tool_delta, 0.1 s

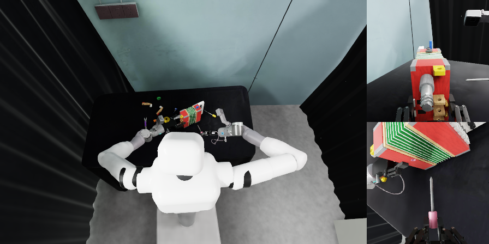R 132 1181 557, -68 70 21, 73 63 27, 14. L -13 1186 671, 89 0 46, 46 0 -89, 60. Camera 1278, 0 88 48, 100 0 0

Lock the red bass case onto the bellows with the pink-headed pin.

R499482523509499496486 L500500500500500500459
